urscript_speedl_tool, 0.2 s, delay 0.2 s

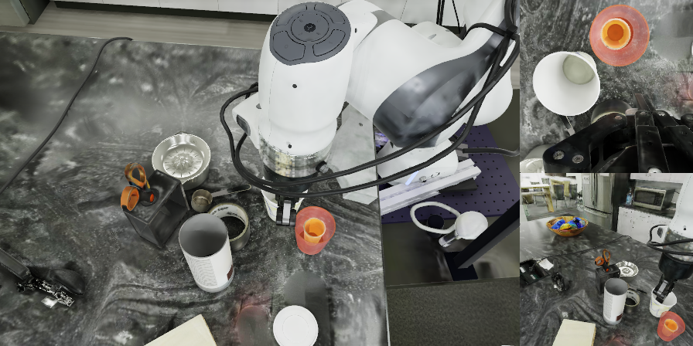R 41 553 298, 0 100 3, -10 3 -99, 0. Camera 722, 0 83 55, 100 0 0

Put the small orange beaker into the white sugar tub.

speedl(in_tool([0.053, -0.035, 0.034, 0.02, 0.01, 0.18]), a=5)
rq_move(255)
